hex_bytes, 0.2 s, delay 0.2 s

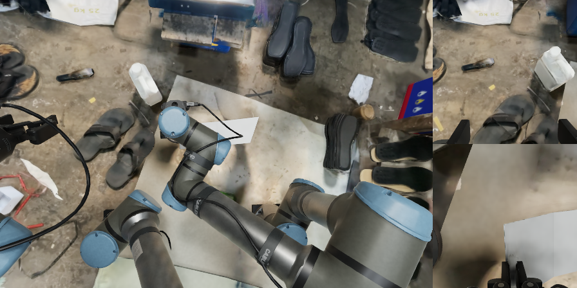R -54 843 70, 0 100 -1, 100 0 9, 9. L -358 526 79, 0 87 48, 100 0 1, 88. Camera 949, 10 99 4, 100 -10 0

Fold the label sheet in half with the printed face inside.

80380A76E800800800FFF800800800800800800000
